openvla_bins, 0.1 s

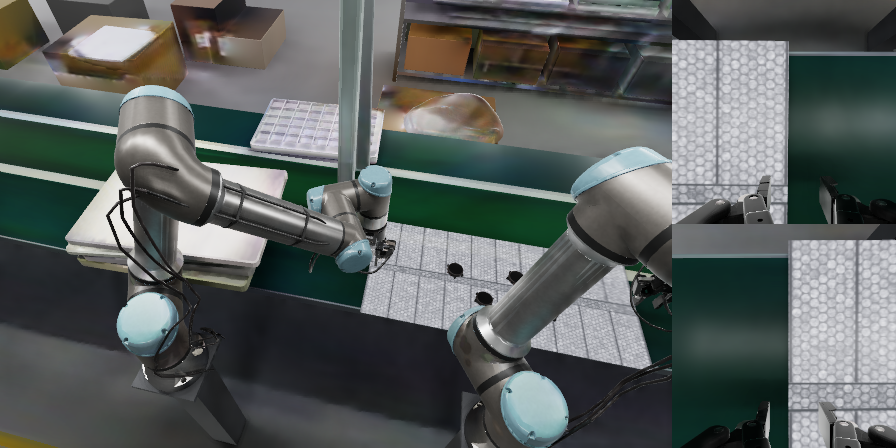R 808 202 1044, 0 65 76, -98 -17 14, 44. L 90 101 1133, 0 65 76, -98 -16 14, 43. Camera 978, 0 -65 -76

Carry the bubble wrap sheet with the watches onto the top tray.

128 129 129 128 128 128 129 129 127 130 128 128 128 127
